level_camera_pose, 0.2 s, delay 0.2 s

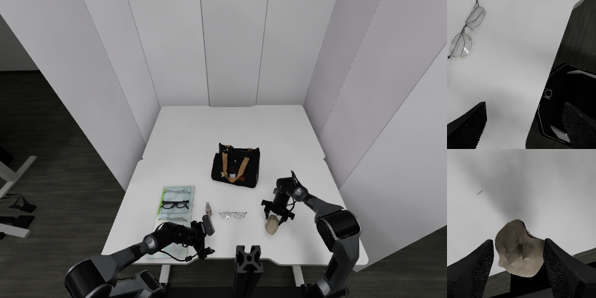R 211 885 397, -12 97 -21, 86 0 -51, 53. L -79 855 292, 46 87 16, 34 -1 -94, 79. Camera 973, -1 72 69, 100 2 0
R553721349488597479586500449053 L480714323546587516534499406079

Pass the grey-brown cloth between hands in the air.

R537720348482596481571500429042 L480714323546587516534499406080
